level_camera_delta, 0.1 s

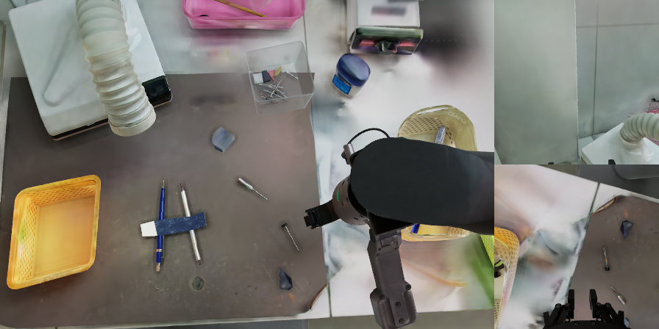R 161 754 137, -1 100 7, -95 2 -30, 20. L -366 617 291, 19 29 94, 98 0 -20, 71. Camera 856, 6 96 26, 100 -6 0

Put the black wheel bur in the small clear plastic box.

R484513492498493499501
